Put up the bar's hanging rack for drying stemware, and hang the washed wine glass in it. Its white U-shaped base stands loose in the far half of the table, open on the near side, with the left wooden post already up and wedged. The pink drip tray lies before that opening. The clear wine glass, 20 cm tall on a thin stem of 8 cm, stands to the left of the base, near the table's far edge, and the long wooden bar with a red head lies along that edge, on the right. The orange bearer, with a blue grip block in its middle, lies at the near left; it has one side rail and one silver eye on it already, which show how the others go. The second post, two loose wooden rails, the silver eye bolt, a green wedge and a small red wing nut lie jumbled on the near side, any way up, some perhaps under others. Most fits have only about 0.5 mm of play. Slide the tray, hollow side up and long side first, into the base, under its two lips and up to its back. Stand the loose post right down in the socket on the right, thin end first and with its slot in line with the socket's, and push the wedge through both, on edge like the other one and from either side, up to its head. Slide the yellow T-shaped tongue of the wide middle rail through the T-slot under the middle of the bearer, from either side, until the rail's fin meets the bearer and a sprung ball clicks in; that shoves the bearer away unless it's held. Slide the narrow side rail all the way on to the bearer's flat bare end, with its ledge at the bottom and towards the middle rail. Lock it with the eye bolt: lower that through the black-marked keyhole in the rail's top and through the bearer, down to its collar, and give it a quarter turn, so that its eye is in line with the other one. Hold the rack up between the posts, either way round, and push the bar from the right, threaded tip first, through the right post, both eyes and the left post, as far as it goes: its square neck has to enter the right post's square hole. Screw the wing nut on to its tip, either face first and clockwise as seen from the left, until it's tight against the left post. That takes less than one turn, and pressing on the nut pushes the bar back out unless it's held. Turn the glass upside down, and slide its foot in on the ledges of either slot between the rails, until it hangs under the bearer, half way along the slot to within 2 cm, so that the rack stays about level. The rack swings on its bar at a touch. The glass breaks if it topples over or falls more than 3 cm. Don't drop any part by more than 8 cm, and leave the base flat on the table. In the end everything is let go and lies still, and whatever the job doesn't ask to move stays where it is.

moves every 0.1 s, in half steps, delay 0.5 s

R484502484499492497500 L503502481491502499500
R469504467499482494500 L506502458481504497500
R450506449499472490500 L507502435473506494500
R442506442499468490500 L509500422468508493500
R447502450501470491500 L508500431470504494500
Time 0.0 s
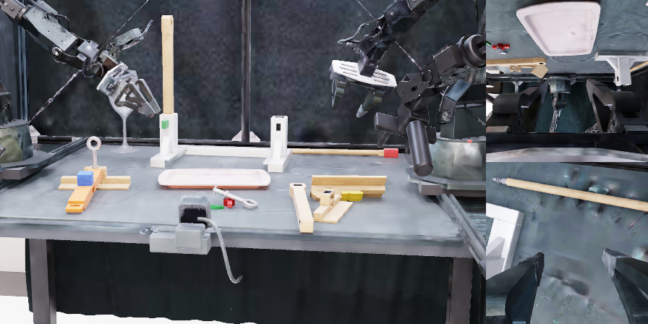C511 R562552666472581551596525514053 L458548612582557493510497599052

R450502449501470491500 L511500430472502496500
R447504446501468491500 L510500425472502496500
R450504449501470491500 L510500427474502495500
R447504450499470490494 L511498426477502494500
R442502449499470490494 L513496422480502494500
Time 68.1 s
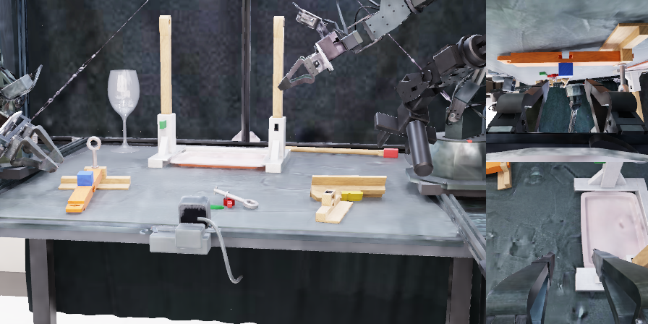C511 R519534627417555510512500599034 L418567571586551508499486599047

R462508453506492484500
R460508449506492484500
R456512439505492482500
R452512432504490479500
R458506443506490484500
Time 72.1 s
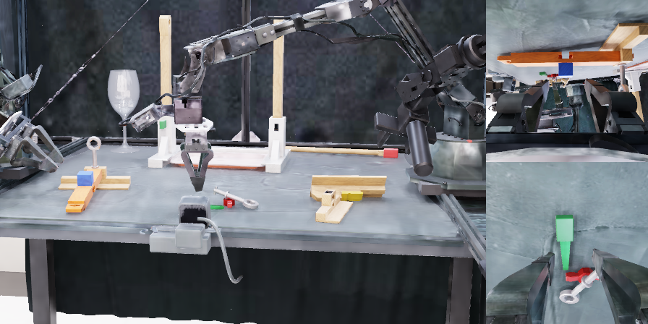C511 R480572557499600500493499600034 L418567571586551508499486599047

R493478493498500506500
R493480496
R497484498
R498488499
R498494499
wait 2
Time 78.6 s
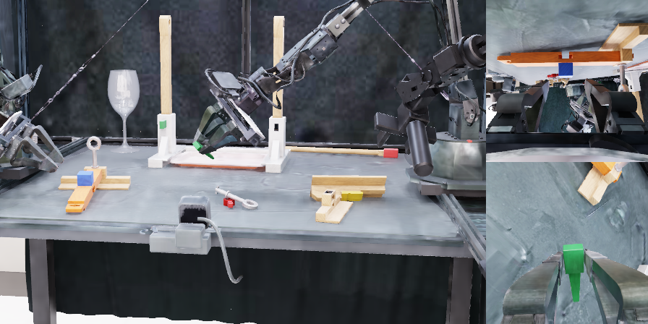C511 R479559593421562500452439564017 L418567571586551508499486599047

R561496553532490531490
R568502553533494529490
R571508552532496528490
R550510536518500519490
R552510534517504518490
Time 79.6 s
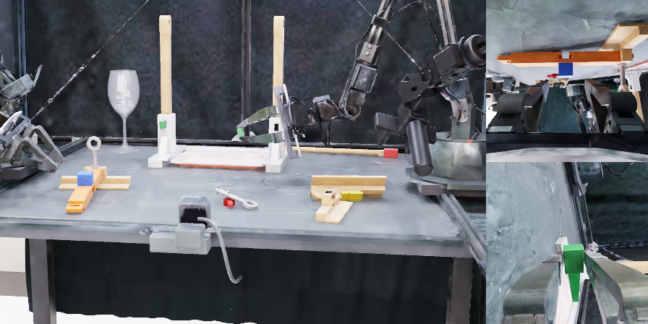C511 R500555615402520505481404520017 L418567571586551508499486599047

R539510528509508511490
R529510524506506506490
R523510523
R518510519499504502490
R517510518
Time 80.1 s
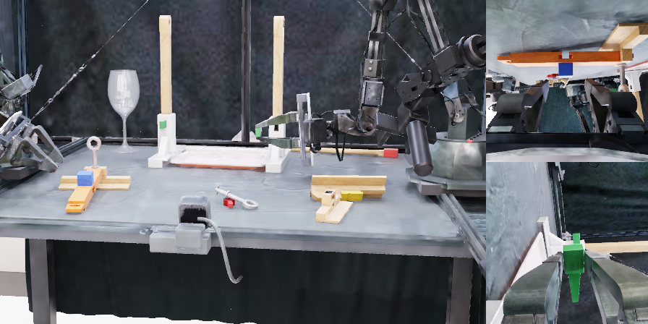C511 R510556622401506512495400505017 L418567571586551508499486599047

R515508517499502502490
R515508517
R512508518502504501490
R508506513
R506506506
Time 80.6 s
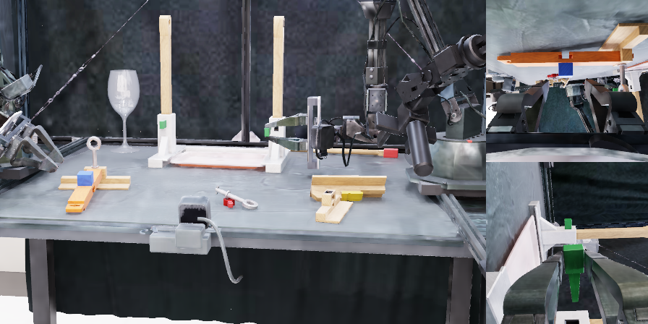C511 R514557627401501515499400501017 L418567571586551508499486599047

R504506505
R504506505
R504506505
R504504505
hold
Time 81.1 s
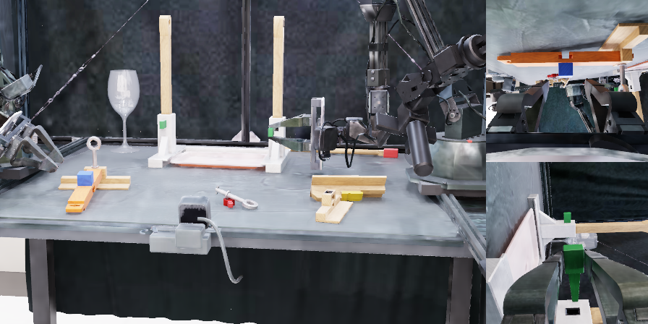C511 R515557629401500515500400500017 L418567571586551508499486599047

hold
hold
hold
R502498504
R503496509
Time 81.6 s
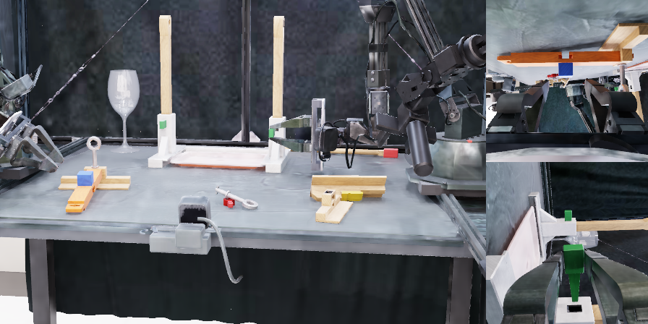C511 R516558630401500516500400501017 L418567571586551508499486599047

R503496509
R502496511
R501494513
R501494513
R500494514
R501494513
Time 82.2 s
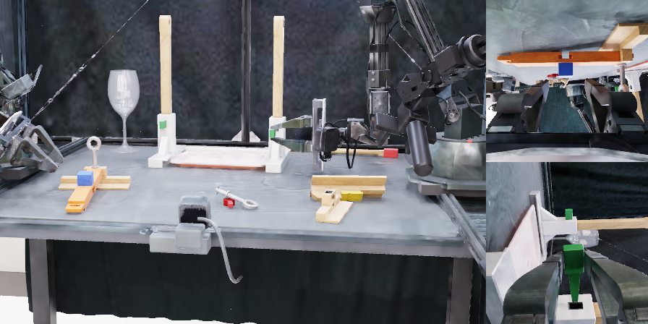C511 R517558631401501517499400501017 L418567571586551508499486599047

R501492513
R501494513
R503494514
R503494517
R503494517
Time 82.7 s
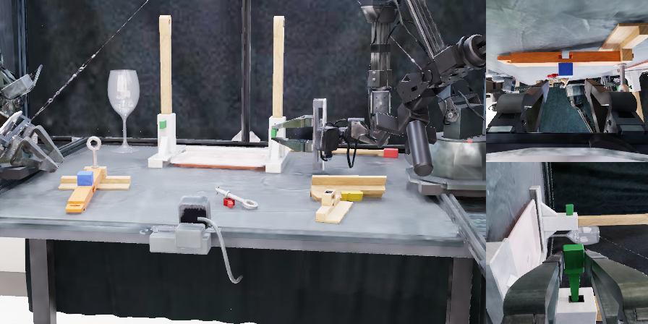C511 R517558633401501516499400500017 L418567571586551508499486599047

R503494514
R501494510
R502496508
R501496506
R501496506
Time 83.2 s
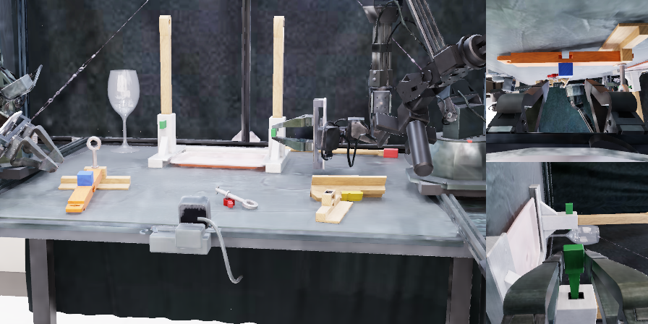C511 R517558635401501515499400500017 L418567571586551508499486599047

R501496506
R501496503
R501494503
R501496503
R501496503
hold
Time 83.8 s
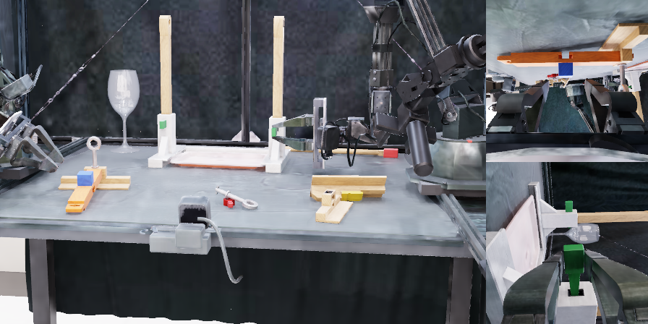C511 R517558636401501515499400501017 L418567571586551508499486599047

hold
hold
hold
hold
R501502506
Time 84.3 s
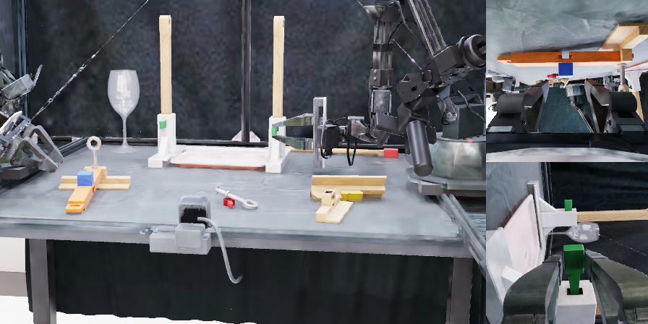C511 R517557636401500516500400501017 L418567571586551508499486599047

R502502511
R503502514
R503502514
R503502517
R504502515
R503502517
R504504519
R503504517
R503504517
R506504521
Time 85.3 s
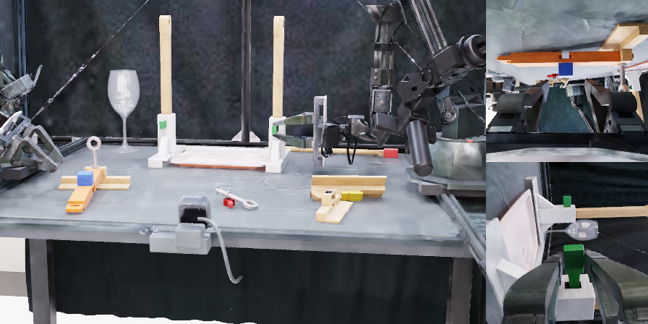C511 R518557639401500516500400501017 L418567571586551508499486599047

R506504523
R506504528500506500490
R508504534500510500490
R509502530500508500490
R509504523499506502490
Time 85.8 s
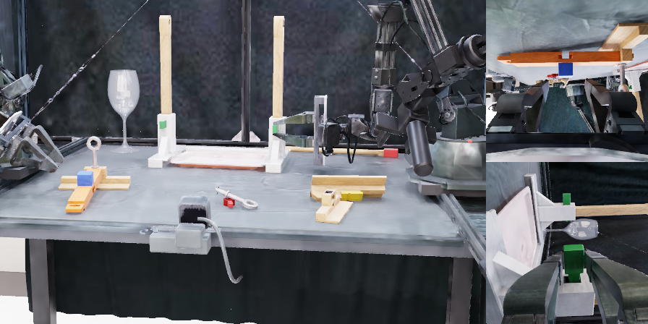C511 R518557640401500514500400501017 L418567571586551508499486599047

R508504520
R508504517
R507504514
R507504514
R507502514
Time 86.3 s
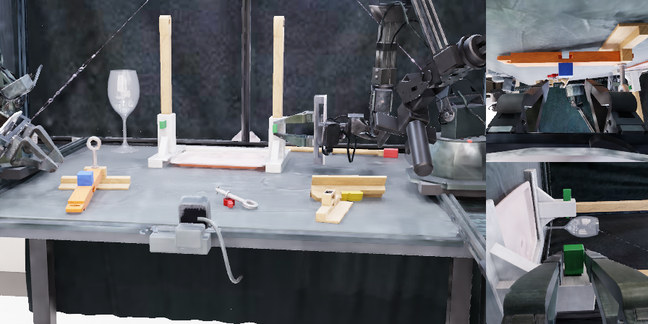C511 R518557643401500515500400501017 L418567571586551508499486599047

R506504513
R506502513
R506502513
R504502508500504500514
R503502502500502500514
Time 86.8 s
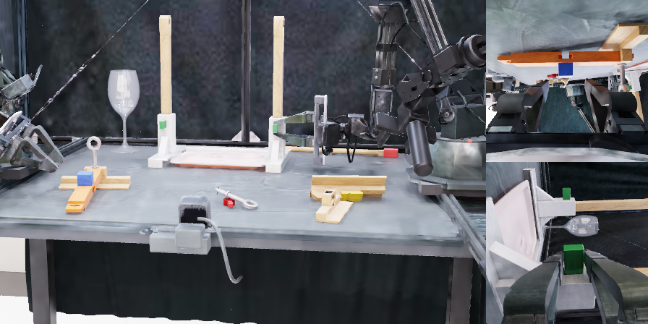C511 R519557643401500515500400501017 L418567571586551508499486599047

R523500498500502500512
R539502485
R542488466496508492500
R532476442491516489500
R499468430490518486500
R472472423487516487500
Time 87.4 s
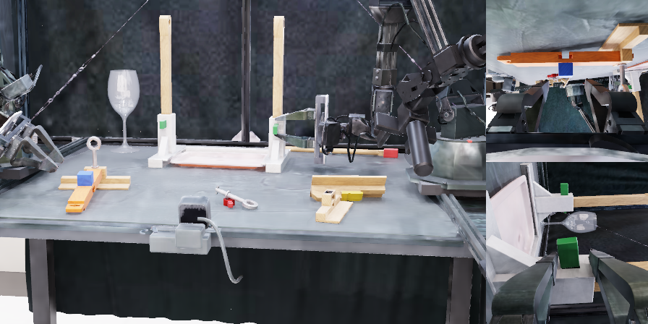C511 R520557645401499517502400501029 L418567571586551508499486599047

R460476427487518487500
R458478433487518487500
R461482440487518487500
R462482446487520487500
R463486447487518487500
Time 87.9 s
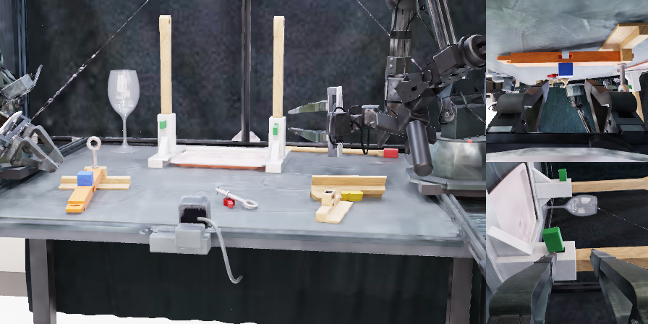C511 R525551639405506531496400506030 L418567571586551508499486599047

R459482446488516489500
R458480448488516489500
R456478447488516489500
R456476444487516491500
R455476441486516493500
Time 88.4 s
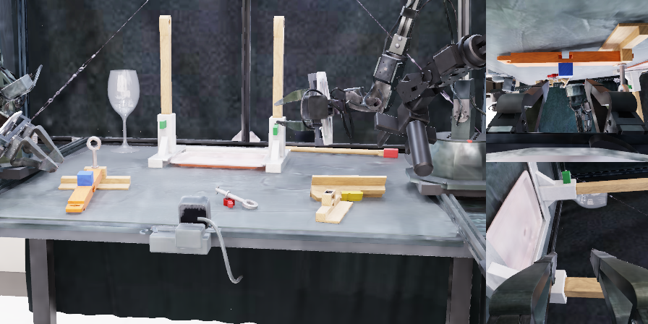C511 R517546629413518547488402516030 L418567571586551508499486599047

R450474438484518492500
R448472434485518490500
R445470424483522489500
R442470418483524486500
R456482432487514491500
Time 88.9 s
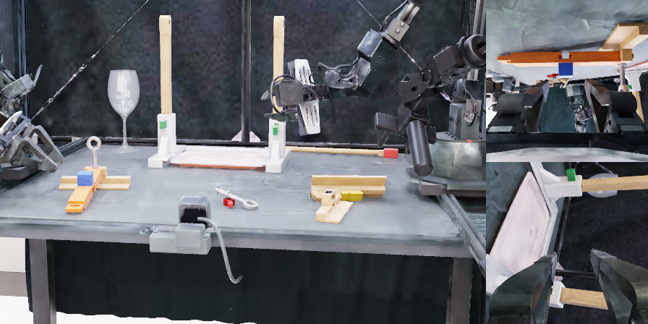C511 R510542622425529559483405525030 L418567571586551508499486599047

R470490422487514491500
R478492411486520488500
R477492412489514491500
R497504411489514491500
R515514413489518488500
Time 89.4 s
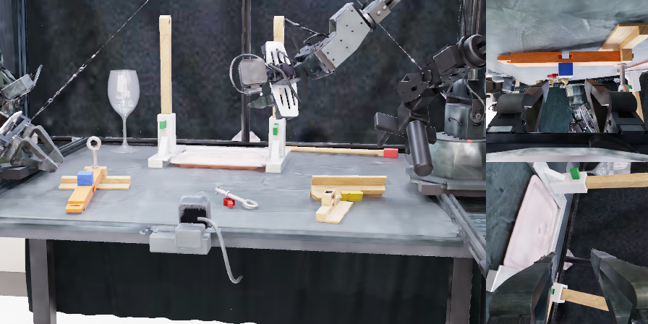C511 R501536612441541569482409538030 L418567571586551508499486599047

R516514422491514489500
R522518421491514489500
R531524422489518488500
R525520430489514491500
R527520427489516491500
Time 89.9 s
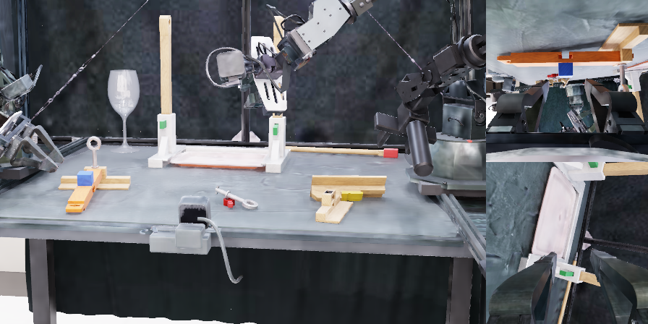C511 R502538600460552575483415550030 L418567571586551508499486599047

R532524423487520491500
R528520432489516491500
R531520429489514491496
R536524425487518491500
R528520432488514492500
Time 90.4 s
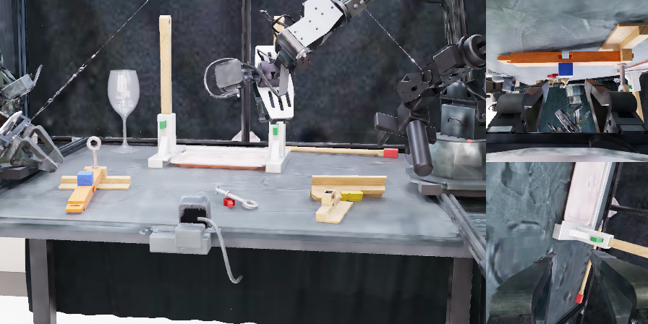C511 R510543589480562576485421560030 L418567571586551508499486599047

R531522432489516491500
R537526426488520489500
R532522435488514492500
R528524440488512492500
R527524446490512493500
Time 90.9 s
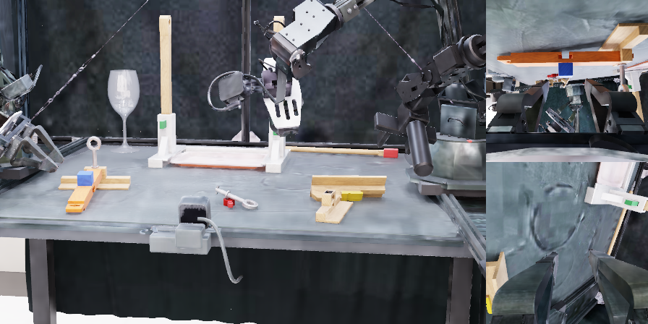C511 R519549579501569572491428569027 L418567571586551508499486599047

R526524450492510494500
R523518455493506496500
R513510463494500498500
R508512474
R505514482498494503500
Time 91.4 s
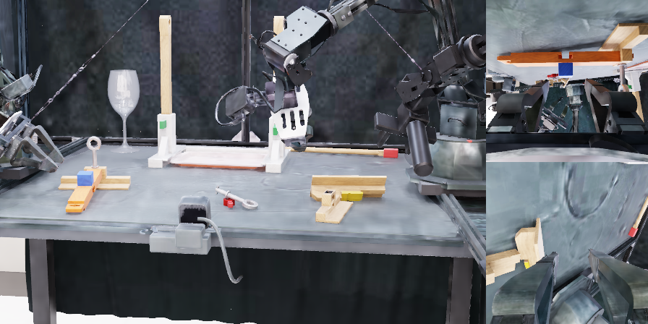C511 R527555570521574564499434576027 L418567571586551508499486599047

R506516484499494502500
R506516487499494502500
R507516490501492503500
R508516491501492503500
R507516490499492502500
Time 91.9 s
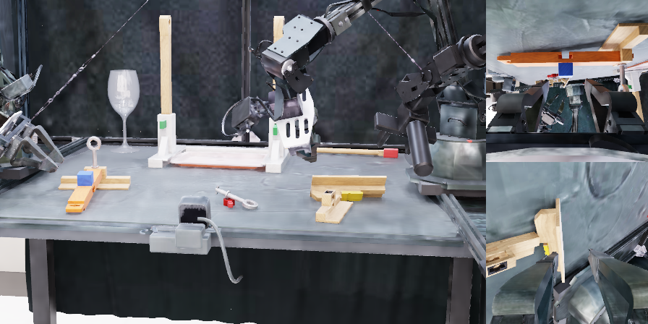C511 R531558566527575560503437578027 L418567571586551508499486599047

R503508488499492502500
R499504487501492503500
R499502487501492503500
R499502487501492503500
R499502487502492501500
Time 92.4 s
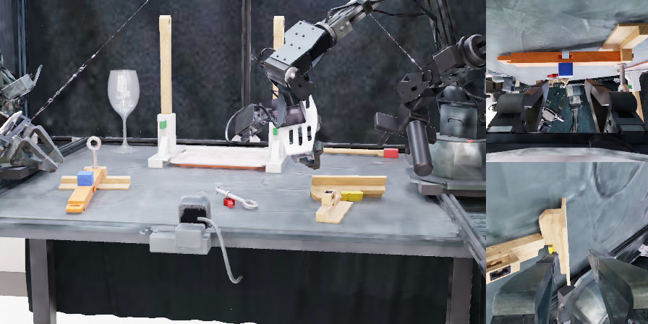C511 R533562567528576559503438578027 L418567571586551508499486599047

R499502487502492501500
R498500489501492503500
R497500493
hold
hold
hold
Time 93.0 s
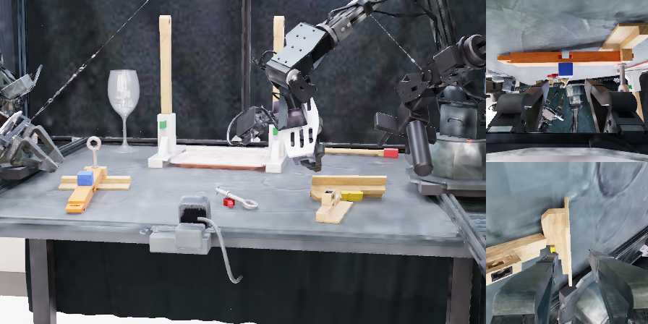C511 R533562566528576559502438578027 L418567571586551508499486599047

hold
R506510509 L516508501
R511524519 L531516501
R508518517 L528516504
R507518519 L529516507
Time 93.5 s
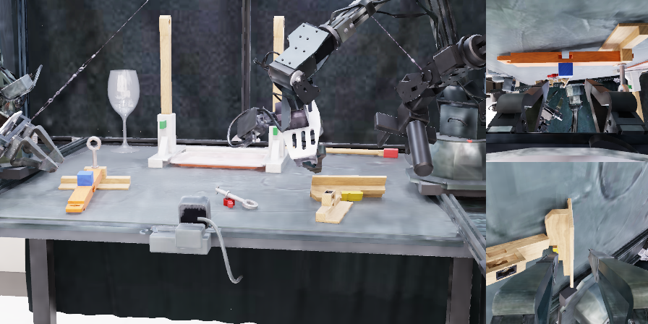C511 R533562565526576560501438578027 L418567571586551508499486599047

R506518521 L528516504
R506518523 L529516507
R502510518 L520512506
R502508516 L517510507
R502508516 L517510507
R502508516 L519512508
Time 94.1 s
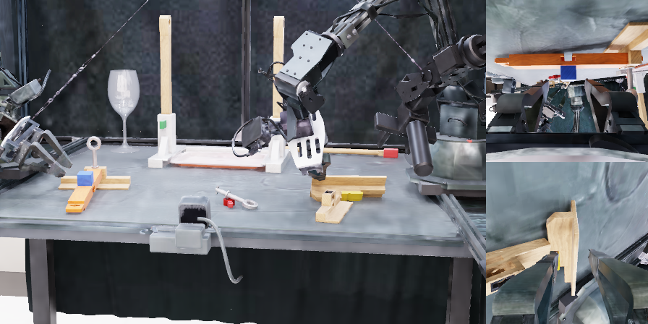C511 R535567568525576561499438578027 L424570571586551507500486599047

R502508516 L518512509
R503508517 L518512509
R502508516 L516510508
R499504512 L512506508
R499500509 L507504507
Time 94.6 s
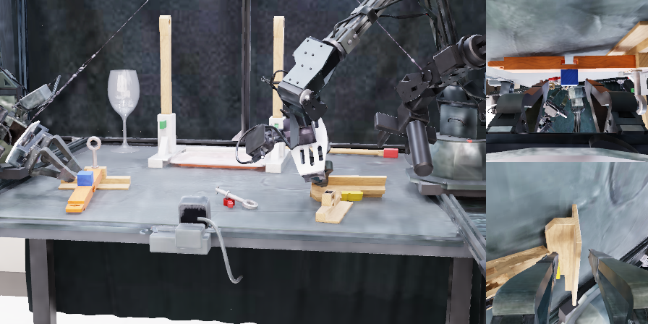C511 R536570570525576561499438578027 L427572571586551507500486599047

R499498509 L503504507
R497498508 L503504507
R498498506 L503502507
R499498502 L503502507
L503502507
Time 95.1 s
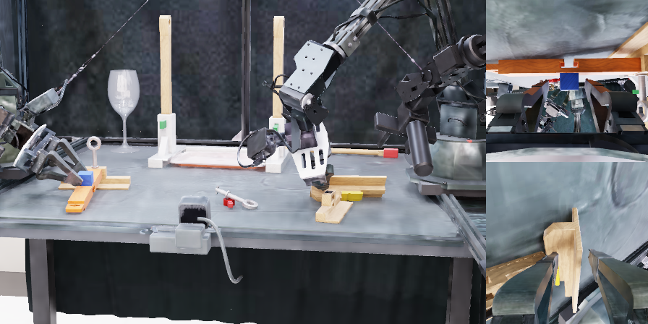C511 R537572572525576560499438578027 L430573571586550507500486599047

L502502504
hold
hold
hold
hold
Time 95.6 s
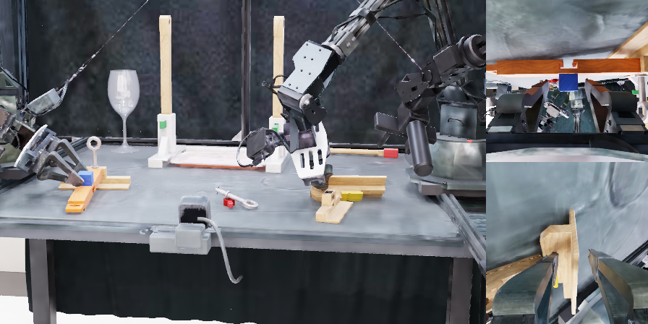C511 R537572573525576560501438578027 L430573572586551507500486599047

R500500500500500500474 L500500500498500499460
R500500500500500500474 L498498499498500499460
R500500500500500500486 L500498500500500500466
L500500500500502500477
L500500500500502500477
L498498499500502500477
